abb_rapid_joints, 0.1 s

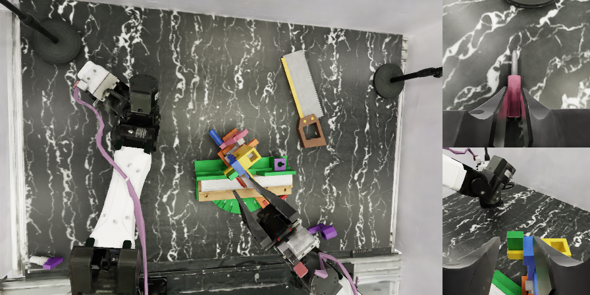R joints 48 91 43 56 9 -2, 339 34 228, 77 63 12, 63 -78 1, 39. L joints -6 136 97 -10 -49 -40, 560 354 21, 51 70 -50, 81 -59 0, 13. Camera 458 179 723, -6 -18 -98, 2 -98 18
T_ROB_R: MoveAbsJ [47.7,91.4,42.6,55.8,9.3,-1.7], vmax, fine, tool0;
T_ROB_R: g_MoveTo 38.9;
T_ROB_L: MoveAbsJ [-6.4,135.7,97.3,-10.1,-49.3,-40.2], vmax, fine, tool0;
T_ROB_L: g_MoveTo 13.3;

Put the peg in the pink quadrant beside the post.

T_ROB_R: g_MoveTo 39.0;
T_ROB_L: MoveAbsJ [-6.4,135.3,97.2,-10.1,-49.7,-39.8], vmax, fine, tool0;
T_ROB_L: g_MoveTo 0.0;
